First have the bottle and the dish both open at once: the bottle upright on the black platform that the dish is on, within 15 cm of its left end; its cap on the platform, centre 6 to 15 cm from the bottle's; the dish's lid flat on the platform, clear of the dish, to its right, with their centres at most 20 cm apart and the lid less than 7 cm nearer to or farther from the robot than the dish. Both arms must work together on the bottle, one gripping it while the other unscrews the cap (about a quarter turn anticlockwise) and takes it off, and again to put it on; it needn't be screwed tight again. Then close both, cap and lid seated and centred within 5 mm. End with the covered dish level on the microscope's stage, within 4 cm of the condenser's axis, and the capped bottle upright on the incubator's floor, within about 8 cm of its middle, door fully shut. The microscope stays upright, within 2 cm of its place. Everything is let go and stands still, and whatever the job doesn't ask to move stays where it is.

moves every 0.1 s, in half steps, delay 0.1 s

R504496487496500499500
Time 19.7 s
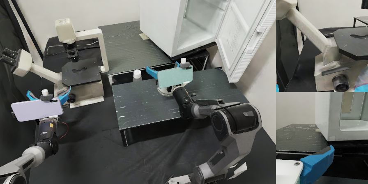C549 R527649425475502597597499525137 L400654387473506596596506526136

R506492473490500499500
R513482449482500496500
R517474430477500495500
R518474420473500494500
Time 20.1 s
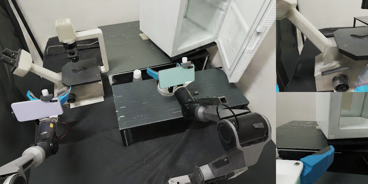C549 R528648420475509597597498525137 L400654387473506596596506526136

R519480416470500494500
R521482415467500494500
R519476416467498494500
R521480415470498494492
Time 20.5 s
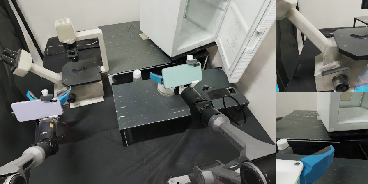C549 R532645406476526593597499525137 L400654387473506596596506526136

R519488413470496494492
R518494412469496492500
R513494440480496495500
R513500449482498496488
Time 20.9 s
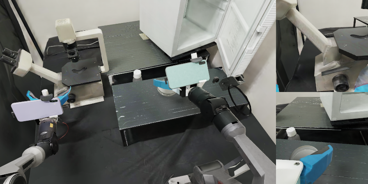C549 R534644392475543587596500528129 L400654387473506596596506526136

R514504453483498495488
R513504452483498495494
R510502457487498496500
R508500466490498496500
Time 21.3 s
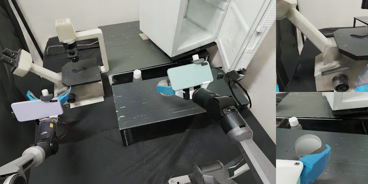C549 R536646384475553581596500529117 L400654387473506596596506526136

R508498474491498497500
R505496489
R501498499
R497498506
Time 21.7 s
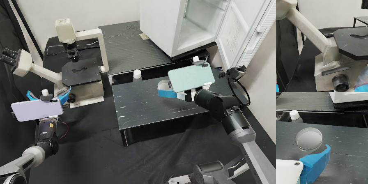C549 R537648380476558578595499530117 L400654387473506596596506526136

R497502511
R496506513
R497504511
R499500507
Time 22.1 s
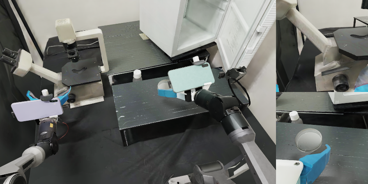C549 R537648381476557579595499530117 L400654387473506596596506526136

R499500504
R499500504
R497498503
R497498503
R499498504
R499498504
R499498504
R499498504
R499498504
R499498504
R499498504
R496504516
R495510528
R488522550
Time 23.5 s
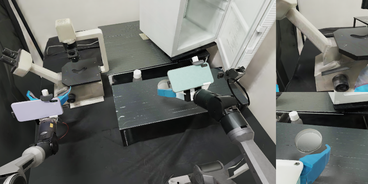C549 R536649382476557579595499530117 L400654387473506596596506526136

R485532565
R483530564501502501500
R486534550
R490534537
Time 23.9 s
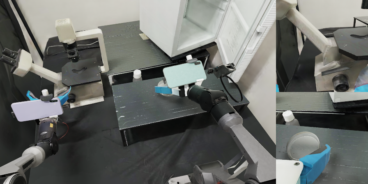C549 R534655392476558578595500530117 L400654387473506596596506526136

R495524523501502501495
R497510511501502501495
R497498506501502501492
R499496504503502500492
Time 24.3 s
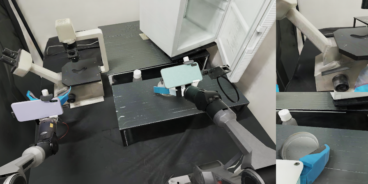C549 R533659395476558578596500529111 L400654387473506596596506526136

R502498504501500499492
R503498503501500499492
R503498503501500499492
R501498501500500500492
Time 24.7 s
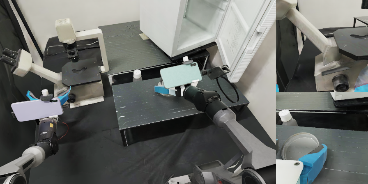C549 R533659395476558578596500529099 L400654387473506596596506526136

R501498501500500500492
R501498501500500500492
R501498501501502501492
R501498501501502501495
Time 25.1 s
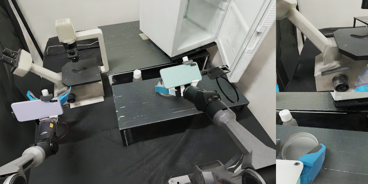C549 R533659395476557578596499529091 L400654387473506596596506526136

R501498501500502500495
R504484501500500500506
R503468500
R514450502500502500500
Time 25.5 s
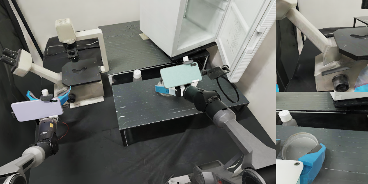C549 R533659395476558578596500529091 L400654387473506596596506526136

R526436505501506501500
R554452510501514501500
R575470511503520500500
R585484512503524500500
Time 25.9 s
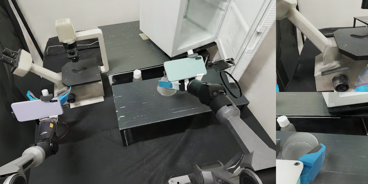C549 R538652397480558579597500525091 L400654387473506596596506527136

R587488513501526501500
R589490513501526501500
R589490513500526500500
R582494512500524500500
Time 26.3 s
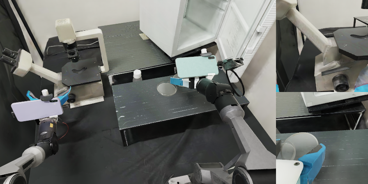C549 R552652399492558581599500510091 L400654387473506596596506527136

R570498511500520500500
R560500513501518501500
R550500512503514500500
R543498510503512500500
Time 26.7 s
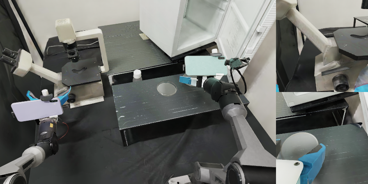C549 R563652401501558581600500499091 L400654387473506596596506527136

R536498509503510500500
R523500505501506499500
R514504505
R510510504500504500500
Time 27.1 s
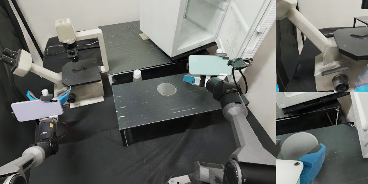C549 R567653402504558582600500495091 L400654387473506596596506527136

R511514503
R511516503
R511516503
R509508503
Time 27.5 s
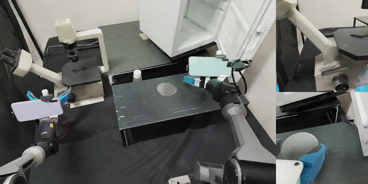C549 R568655402505558581600500494091 L400654387473506596596506527136

R506502503
R506498503
R506496503
R504498501
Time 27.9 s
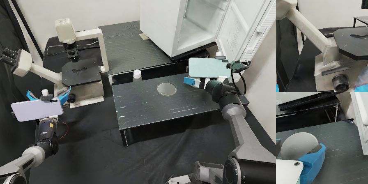C549 R568656402505558581600499494091 L400654387473506596596506527136

R504498501
R506498503
R506498503
R504496501
R504496501
R504496501
R504496501
R504496501
R506508503503504500500
R506518503
R504526501
R501528501
R500518503500500500519
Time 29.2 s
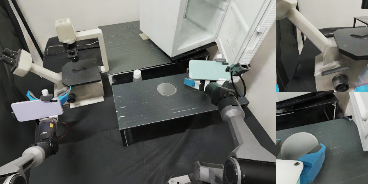C549 R570659402507557582600500492091 L400654387473506596596506527136

R499508501500500500519
R497502500500500500510
hold
hold
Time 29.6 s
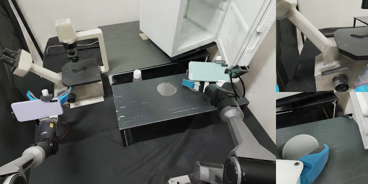C549 R570661402507557582600500491109 L400654387473506596596506527136

hold
R496486499500498500500
R494472494500496500500
R478440488500492500500
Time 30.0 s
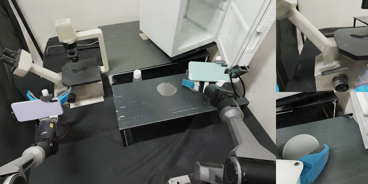C549 R570661402507557582600500491109 L400654387473506596596506527136

R464410482501488499500
R442418489501482499495
R425446498501480499495
R419472501500478500493
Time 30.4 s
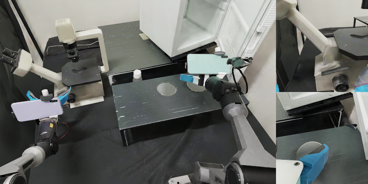C549 R563649402501557582600500499106 L400654387473506596596506527136

R417486503499480501492
R415492508497480500492
R415496511497480500492
R415498511499482499492
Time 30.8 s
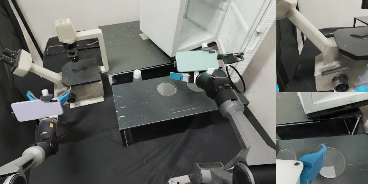C549 R548647402491557582599500511094 L400654387473506596596506527136

R414496512500482500492
R415494513501482501492
R417488518501484501492
R414486518503484500492
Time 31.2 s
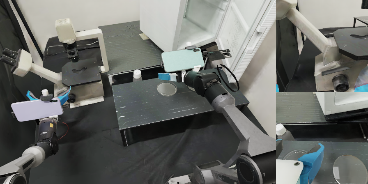C549 R534648404482558579597500522082 L400654387473506596596506527136

R414486518503484500493
R414486518503484500492
R417486518503486503492
R421486516503488503493
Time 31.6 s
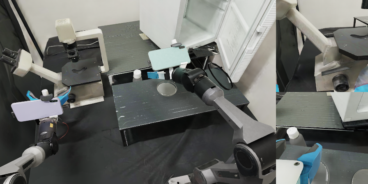C549 R521648405475559577595500531072 L400654387473506596596506527136

R444486513504492501500
R456496514503494500493
R465502516503494500494
R469504518
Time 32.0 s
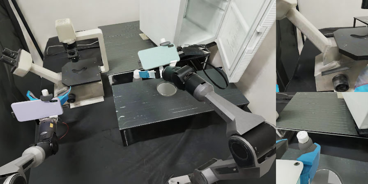C549 R510649407470558576593500537061 L400654387473506596596506527136

R474504516
R475498515503496503500
R479494513
R480494512
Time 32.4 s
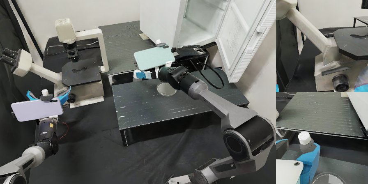C549 R506652409469559575592500538060 L400654387473506596596506527136

R480494509
R483494509
R489494509
R493494510
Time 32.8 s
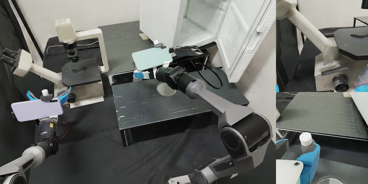C549 R504653410468558575592500539060 L400654387473506596596506527136

R496492507
R497490506
R497490503
R497492503
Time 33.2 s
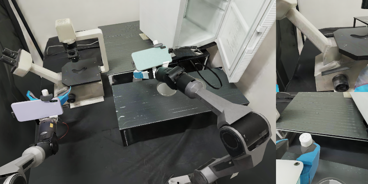C549 R503653411468558575592500539060 L400654387473506596596506527136

R497492503
R499492504
R499492504
R499492504
R497492503
R497492503
R497492503
R499492501
R500492503
R492498514
R485504524
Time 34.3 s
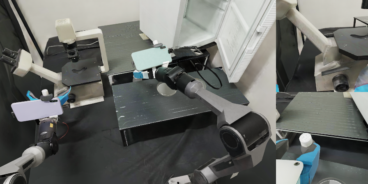C549 R503653411468558575592500539060 L400654387473506596596506527136

R474516544501504501500
R467526557501506501500
R469524556501508501500
R476528546503502500500
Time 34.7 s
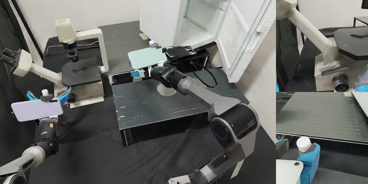C549 R499658418470559575593500537060 L400654387473506596596506527136

R482530536
R488516522504498501492 L507496487
R495502511503498503492 L512490473503502497500
R503486503503500503485 L527482451506504497500
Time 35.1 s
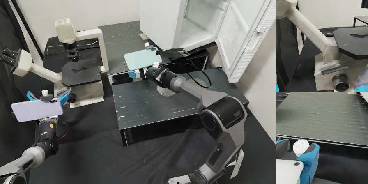C549 R496663423470558576593500537054 L400655386473506596596506526136

R506478500501502501485 L538472437510508496500
R508472497501502501485 L544464431511510497500
R508454494503504503485 L559460441511512497500
R507436493506504503485 L571462449511514497500
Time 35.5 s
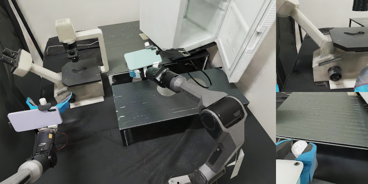C549 R496663423470558576593500537039 L405653376476504597597503524136

R506424494509504503492 L577468457510514498500
R501402499510504504492 L583480474506516497494
R497384503513504507492 L585486487504516498494
R497376503513504507490 L583490497503516500500
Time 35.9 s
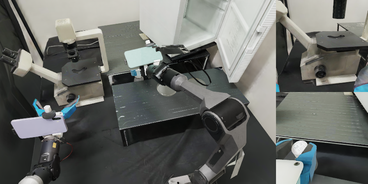C549 R498658422473560576594499534039 L418648370485500599599500515133

R497372500510504507490 L585496501501516501494
R497370497509502505490 L582494504503516500495
R498368496509502505490 L582492507503514500500
R497396497509500505490 L555494506503510500500
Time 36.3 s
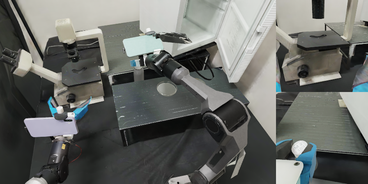C549 R498644422475558578595499531039 L433648370495500600600500505127

R498400496506498506490 L557496507501508501495
R498398496504498504490 L565492510503510500495
R498386496506498503490 L580490512504512501500
R498404496507498504490 L554488510504508501500
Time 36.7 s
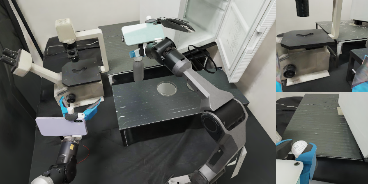C549 R497631422475558578595499531039 L443650371501501600600500499123

R497412489507496504490 L558486511504508501495
R492418482507494504490 L568486512503508500495
R491418478506494503490 L581486514503510500500
R480430454507492504490 L585488515504508501495
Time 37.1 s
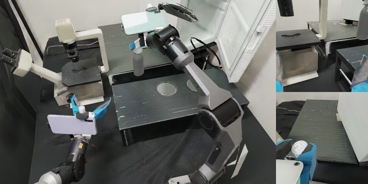C549 R497621421475557578595499532039 L454650373507501600600500493118

R471446431509490505490 L587488513506508500500
R467460419509490505490 L584488514506506500500
R473462416509490505490 L582488515504504498500
R475458419510490507490 L582488518
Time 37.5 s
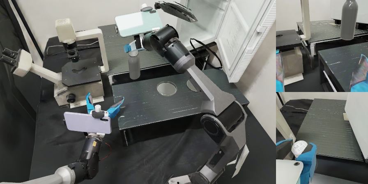C549 R492619410470558576593499537039 L469651375512501599599500488114

R475458421512490508490 L582488518503502500500
R477470426512492508490 L560488535503494500495
R479480435509494508490 L538488547503488500495
R480484445507494507490 L520488552503484500500
